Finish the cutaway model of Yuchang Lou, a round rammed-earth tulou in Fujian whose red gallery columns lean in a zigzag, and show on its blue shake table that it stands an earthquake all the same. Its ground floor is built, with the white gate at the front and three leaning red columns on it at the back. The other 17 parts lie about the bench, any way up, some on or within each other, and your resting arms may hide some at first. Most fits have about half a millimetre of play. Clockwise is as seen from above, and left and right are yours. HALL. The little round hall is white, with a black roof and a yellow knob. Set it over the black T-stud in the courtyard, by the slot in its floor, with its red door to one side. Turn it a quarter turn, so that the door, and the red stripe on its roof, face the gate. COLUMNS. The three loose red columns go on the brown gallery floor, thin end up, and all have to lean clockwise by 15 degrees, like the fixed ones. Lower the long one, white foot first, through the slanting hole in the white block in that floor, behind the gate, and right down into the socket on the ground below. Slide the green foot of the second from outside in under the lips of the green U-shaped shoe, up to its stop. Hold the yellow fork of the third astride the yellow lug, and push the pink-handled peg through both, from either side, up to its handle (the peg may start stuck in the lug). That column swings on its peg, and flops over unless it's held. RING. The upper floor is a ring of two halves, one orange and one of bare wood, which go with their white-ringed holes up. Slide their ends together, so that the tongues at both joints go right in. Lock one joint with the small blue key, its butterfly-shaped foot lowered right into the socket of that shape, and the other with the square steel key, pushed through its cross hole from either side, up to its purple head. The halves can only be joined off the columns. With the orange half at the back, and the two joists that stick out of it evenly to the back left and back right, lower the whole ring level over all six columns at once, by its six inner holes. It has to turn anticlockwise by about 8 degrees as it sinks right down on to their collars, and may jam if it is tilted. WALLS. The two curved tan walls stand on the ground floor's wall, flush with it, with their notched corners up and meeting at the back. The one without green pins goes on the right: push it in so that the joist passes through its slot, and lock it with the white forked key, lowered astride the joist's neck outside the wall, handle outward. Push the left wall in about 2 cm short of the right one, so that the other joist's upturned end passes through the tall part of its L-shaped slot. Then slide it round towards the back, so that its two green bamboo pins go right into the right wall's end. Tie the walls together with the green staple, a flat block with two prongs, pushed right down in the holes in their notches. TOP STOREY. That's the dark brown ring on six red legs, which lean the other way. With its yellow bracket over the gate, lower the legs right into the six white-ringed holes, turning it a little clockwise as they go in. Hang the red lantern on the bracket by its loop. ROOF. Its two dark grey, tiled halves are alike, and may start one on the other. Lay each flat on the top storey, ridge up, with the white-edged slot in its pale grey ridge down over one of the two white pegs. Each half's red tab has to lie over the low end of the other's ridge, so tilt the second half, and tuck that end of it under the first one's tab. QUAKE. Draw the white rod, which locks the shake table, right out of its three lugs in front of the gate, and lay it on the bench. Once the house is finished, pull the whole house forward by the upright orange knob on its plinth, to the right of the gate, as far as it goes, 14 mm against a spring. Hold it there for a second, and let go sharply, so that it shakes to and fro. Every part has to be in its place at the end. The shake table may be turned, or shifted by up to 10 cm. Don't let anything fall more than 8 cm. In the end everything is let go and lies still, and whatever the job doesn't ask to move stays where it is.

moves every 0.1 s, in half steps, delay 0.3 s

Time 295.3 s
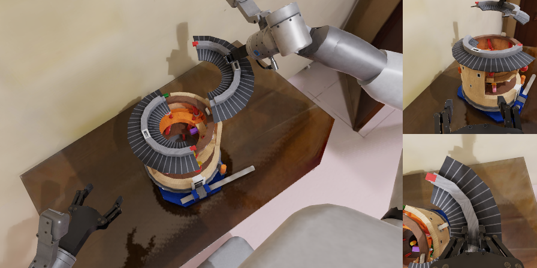C561 R518646382469580552584497554016e611616324 L443665298535521591593501464072e423619164

R455532445504480500490e498490504 L494504490
R476544471503490499490
R485554484500494500490
R493554492
